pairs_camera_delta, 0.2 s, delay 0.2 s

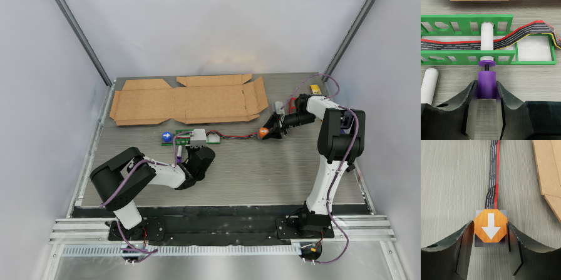R 235 -35 933, -90 22 38, 1 -86 51, 38. L -53 37 924, -3 -59 80, 100 -3 2, 22. Camera 853, -2 -50 -87

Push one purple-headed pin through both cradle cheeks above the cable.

R: position x=+0 y=+0 z=+0 grip=-38 | L: position x=+1 y=-5 z=+2 rotation rx=+0.5 ry=+0.5 rz=-0.1 grip=-22
